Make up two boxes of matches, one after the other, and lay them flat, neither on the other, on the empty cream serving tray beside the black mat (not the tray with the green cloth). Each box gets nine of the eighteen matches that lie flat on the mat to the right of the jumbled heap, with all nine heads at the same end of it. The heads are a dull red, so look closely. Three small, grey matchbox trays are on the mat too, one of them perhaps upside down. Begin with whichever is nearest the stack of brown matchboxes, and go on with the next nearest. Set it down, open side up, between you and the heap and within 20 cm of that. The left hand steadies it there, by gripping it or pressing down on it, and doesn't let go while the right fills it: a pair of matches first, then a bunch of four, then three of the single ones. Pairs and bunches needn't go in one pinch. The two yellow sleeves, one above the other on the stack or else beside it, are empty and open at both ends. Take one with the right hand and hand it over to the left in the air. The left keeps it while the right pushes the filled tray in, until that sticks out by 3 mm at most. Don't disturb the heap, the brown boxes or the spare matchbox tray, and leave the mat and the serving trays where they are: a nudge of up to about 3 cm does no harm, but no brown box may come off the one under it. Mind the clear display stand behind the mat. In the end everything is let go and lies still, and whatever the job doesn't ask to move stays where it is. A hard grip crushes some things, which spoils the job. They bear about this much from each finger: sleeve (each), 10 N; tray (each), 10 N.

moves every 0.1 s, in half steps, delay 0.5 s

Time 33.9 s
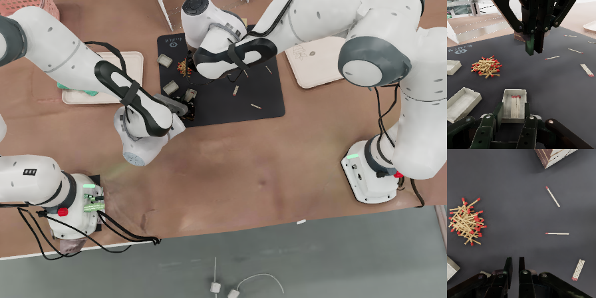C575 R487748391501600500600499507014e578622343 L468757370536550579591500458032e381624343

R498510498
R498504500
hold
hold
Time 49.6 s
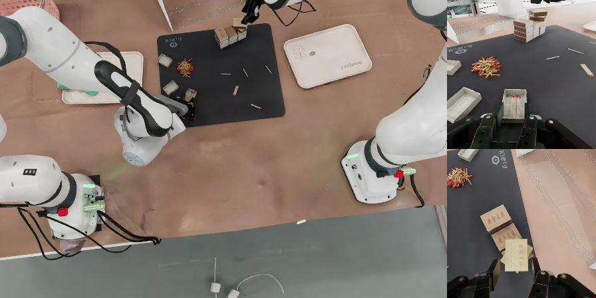C575 R519737441463593502505500600048e614618366 L468757370536550579591500458032e381624343

R498504502500500500490
R498502500500500500492
hold
hold
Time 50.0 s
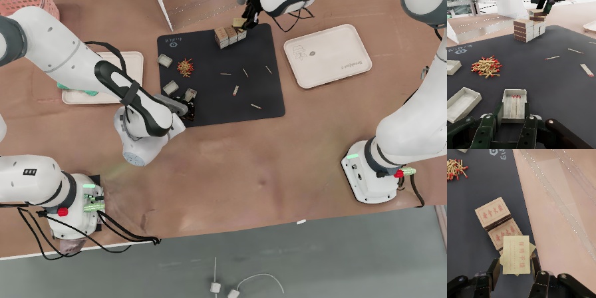C575 R520744441463593502505500600048e613621368 L468757370536550579591500458032e381624343

hold
R498486498
R495468497 L500498500
R472462464500484500500 L500496500500500500518
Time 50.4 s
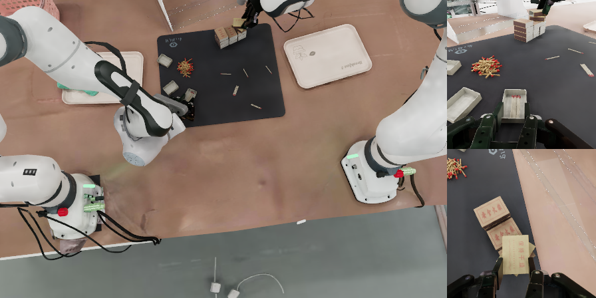C575 R520744441463593502505500600037e613621369 L468757370536550579591500458032e381624343

R453468431498468500500 L500494500500500500518
R432492401498456500500 L495486493500500500516
R429504396500452500500 L489478483500500500506
R422510391500450500500 L483462468
R418508393500450502500 L479454459
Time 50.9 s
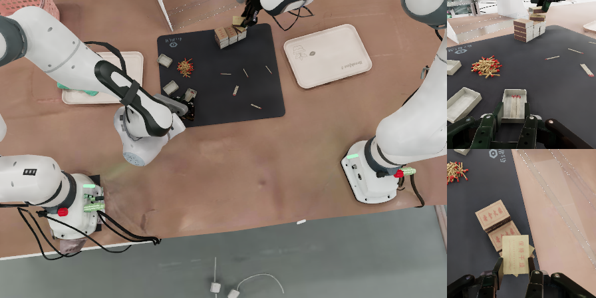C575 R518741440463593501503500600037e613620368 L468757370536550579591500458033e381624343

R421504397498450500500 L479444455
R423504397498448500500 L477442457e474448447
R421506395500448500500 L478440461e467448442
R421506395500450500500 L474442462
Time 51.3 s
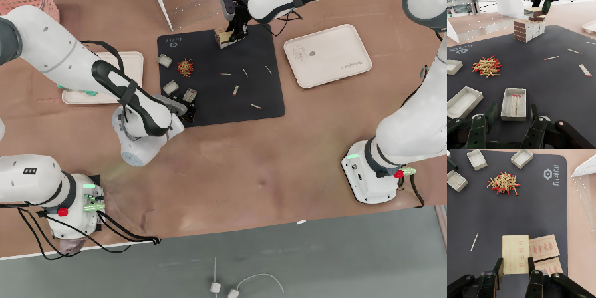C575 R504739419465593489470500596037e610619366 L467755368536551578591499458050e380621340

R421506395500450500500 L479454471
R421504397498450500500 L486464476
R434508413498462500500 L492484489e477496496
R446510426500474500500 L494494499e476510516
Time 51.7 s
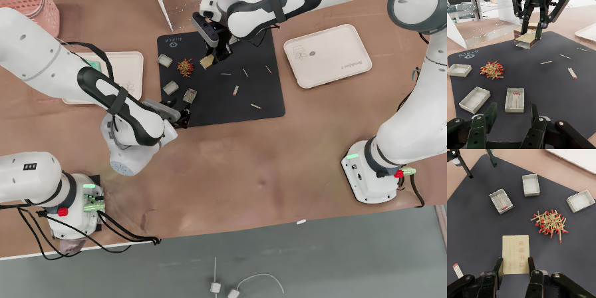C575 R490740399470593478440500580037e603623367 L464746360537551578591499458050e378612331

R471508456500488500500 L494500503
R486504474 L496498501
R497500496 L498498498
hold
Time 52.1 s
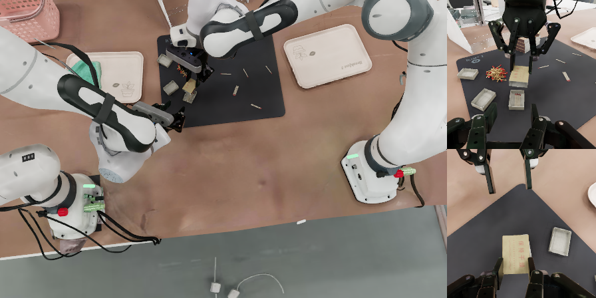C575 R473742376480593468415500552037e591631366 L461737354537550578591499458050e373603319

hold
hold
hold
hold
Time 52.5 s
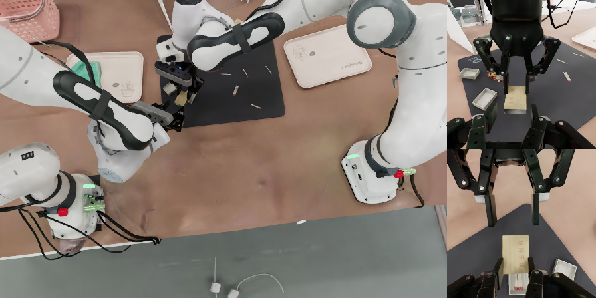C575 R466744365484593466410500543037e584635364 L460737354536551578591499458050e370605322

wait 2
L506510513
L513522528502500500500
L517524532
L514520524
L506510513500500502494e493524531
L505506507500500502494e490518526
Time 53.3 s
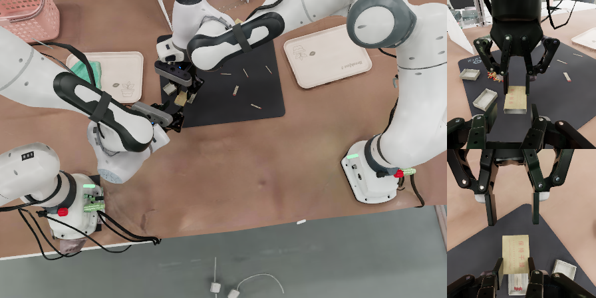C575 R465743365484593466410500543037e584635364 L460737354536550579591500458050e371605322

L504502501500500500495
L500500502
hold
hold
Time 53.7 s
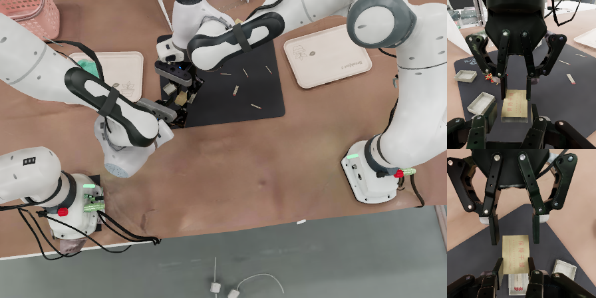C575 R465743365484593466410500543037e584635364 L462740359536549579591500458050e373608327

hold
L502500500500500500495
L502500500500500500495
L502500500500500500494
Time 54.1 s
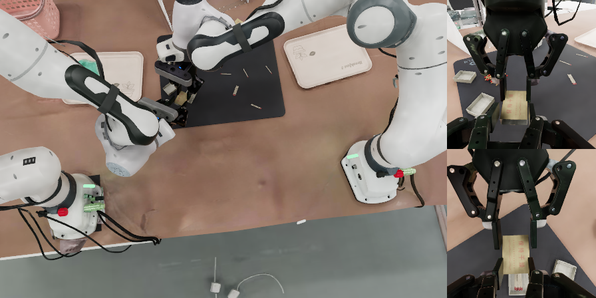C575 R465743365484593466410500543037e584635364 L463741360536549579591500458044e372610330

hold
L502502502
Le494510511
R500500500500500500511 Le492510511
R498500498500500500511
R501496508500500500508 L497508496
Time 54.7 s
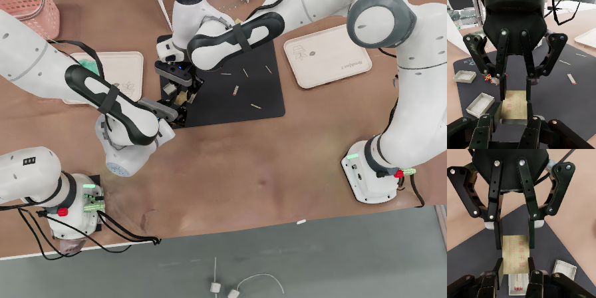C575 R465743365484593466410500543037e584635364 L463741360536549579591500458038e372610330

R507494519 L496516490
R515498532504500499500 L491536481
R520504537506500497500 L488548478498502500500
R520524535511500494500 L491552481
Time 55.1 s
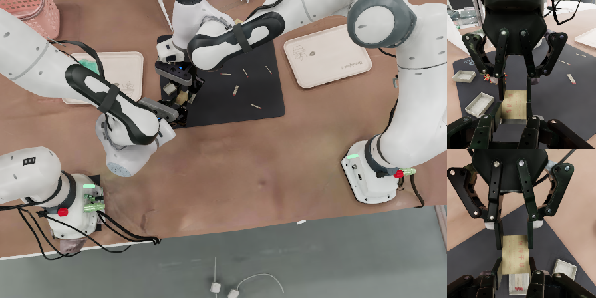C575 R466743364484593466409500542044e584635364 L463741360536549579591500459037e372612331

R515540530515498492500 L494546489
R507540521515500494500 L499534496
R502528514512500496500 L501524496
R504512512506500499500 L500514502
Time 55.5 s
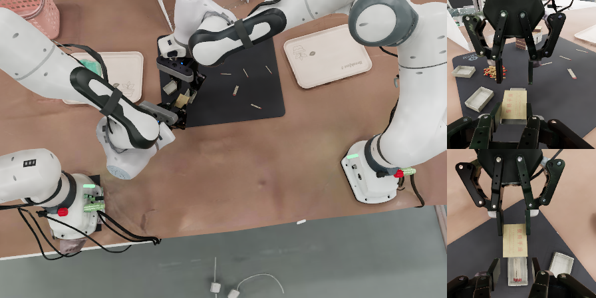C575 R467743368484593466410500543048e585635365 L462744358536549579591500458037e373613333

R503502508 L500512500
L500508500
hold
hold
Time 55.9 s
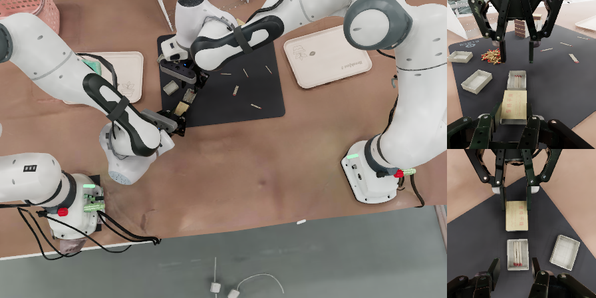C575 R470750374489596475409500542048e584636364 L461754355537550578590500457037e378621341

hold
hold
hold
hold
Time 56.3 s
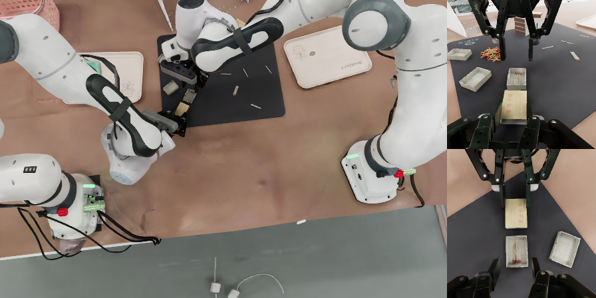C575 R470750375489596476409500542048e583636364 L461756355537550578590500457037e379623342

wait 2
R500520498 L500502498
R500538498
R498544498
R496536501
R496518503
R496512501
R496506501500498500484
R498502500500498500484
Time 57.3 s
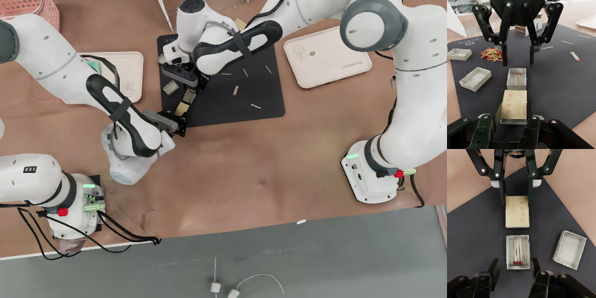C575 R471755375489597476409500542048e582637364 L461756356537550578591500458037e379623342

R498500500500500500488
hold
R497494496513500492500
R497486492524502488500
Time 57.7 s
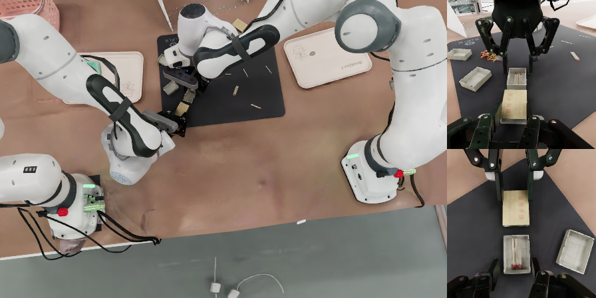C575 R471759375489597476409500542048e581640365 L461756355537550578591500457037e379624343

R494482485532502485500
R496486488530502485500
R500498500520502489500
R496500503513500494500
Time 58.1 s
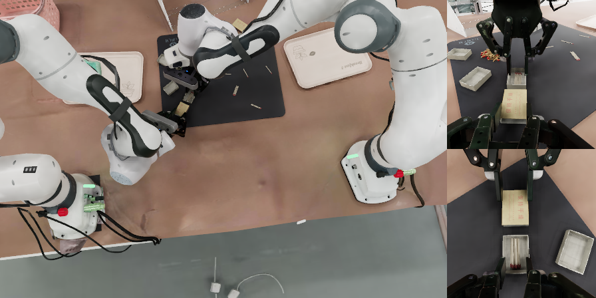C575 R470759375490597478409500542032e580639364 L461756355537550578590500457037e379624343

hold
hold
hold
hold
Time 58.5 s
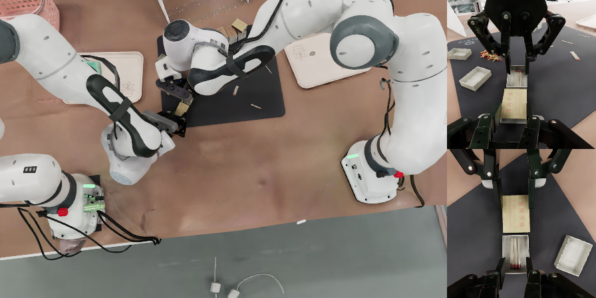C575 R469756372499600498409500542032e575635355 L461756355537550578590500457037e379624343

hold
hold
R499500494
R499500492500502500500
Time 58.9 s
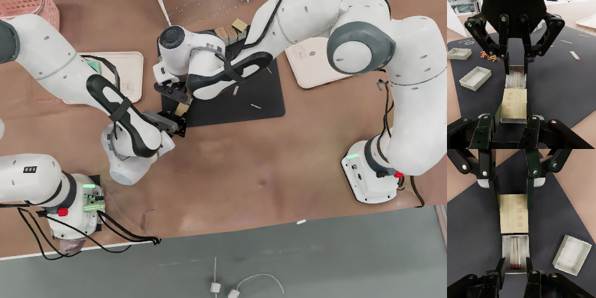C575 R469756373501600502409500542032e574635353 L461756355537550578590500457037e379624343

R499502492
R499500494
hold
R499498496
R500498498496500503500
R499500496492500503500
R499502496489500506500
R497504496487500506500
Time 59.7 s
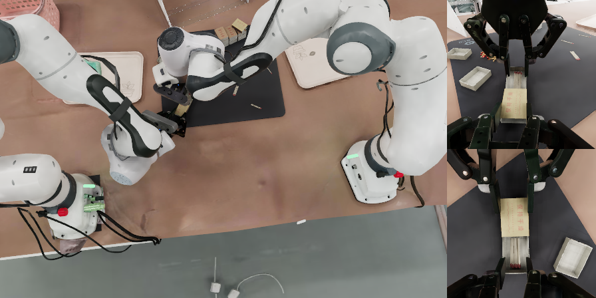C575 R469756372501600502410500543032e573635352 L461756355537550578590500457037e379624343

R497506494485500508500
R497506494483500509500
R495508493481500509500
R494508491481500509500
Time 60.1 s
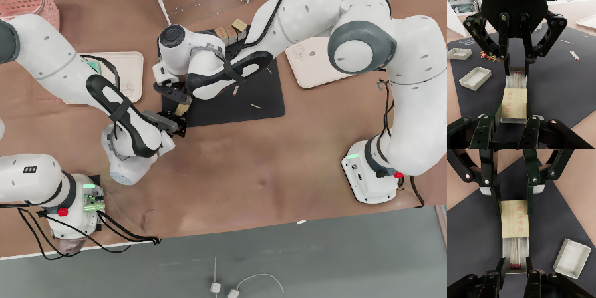C575 R469756371500600498410500543032e574635353 L461756355537550578590500457037e379624343

R492508487485500508500
R492508485491500506500
R491506483495498505500
R492506485494498503500
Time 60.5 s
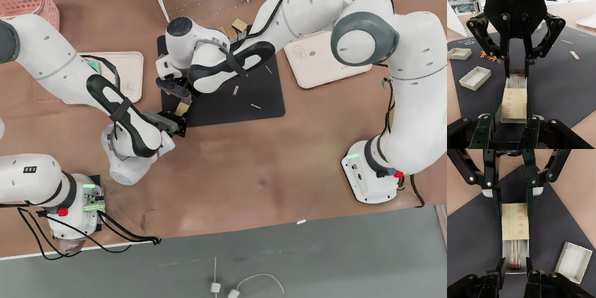C575 R468757370495599488410500544032e577636357 L461756355537550578590500457037e379624343

R495504493
hold
hold
hold
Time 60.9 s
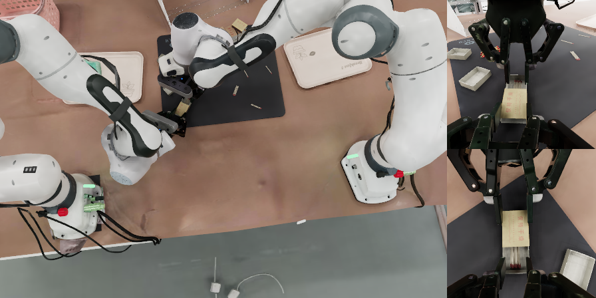C575 R467758368490597479410501544032e578639361 L461756355537550578590500457037e379624343

hold
hold
R500500500500500502510
R500500502500500502510
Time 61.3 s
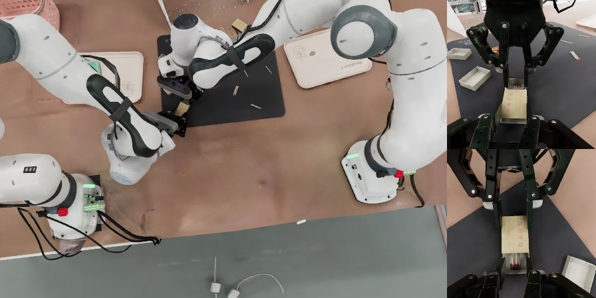C575 R466758366489597477410501543032e578640362 L461756355537550578590500457037e379624343

R509502517515500494507
R515504532530500485500
R512500526532500485500
R505500519524500488500
R507504517511500494476
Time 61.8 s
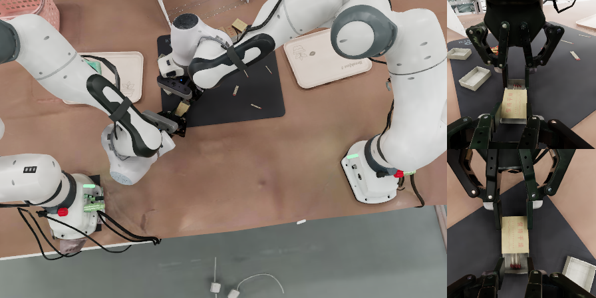C575 R466759366489597476410500543038e578639361 L461756355537550578590500457037e379624343

R502502510504500499476
R495500495500500502480
R494500487500500500490
R490500477
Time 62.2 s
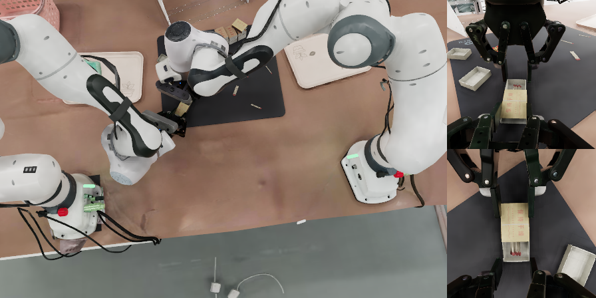C575 R469759370497600493409500542042e575637356 L461756355537550578590500457037e379624343

R485500472
R486500476
R489500481
R492500489
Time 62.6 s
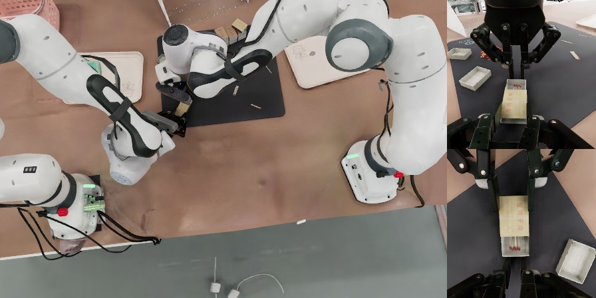C575 R469759372499600496409500542018e574637355 L461756355537550578590500457037e379624343

R494500491
R497500494
hold
hold
